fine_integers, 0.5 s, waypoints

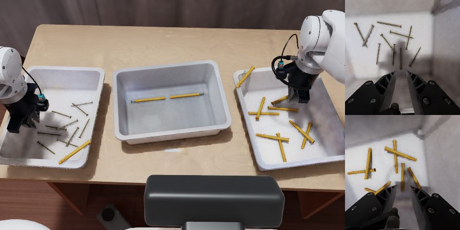R 511 -306 65, -1 0 -100, 100 -8 -1, 24. L 418 421 66, 0 0 -100, -99 10 0, 21. Camera -10 32 835, 51 1 -86, 1 -100 0
51107,-30587,6509,-23032,-21278,26,2439,41810,42066,6578,21064,-23289,39,2086

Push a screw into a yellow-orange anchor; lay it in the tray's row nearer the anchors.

50992,-30505,5052,-23021,-21291,17,2385,41974,42033,5081,21054,-23300,34,2076
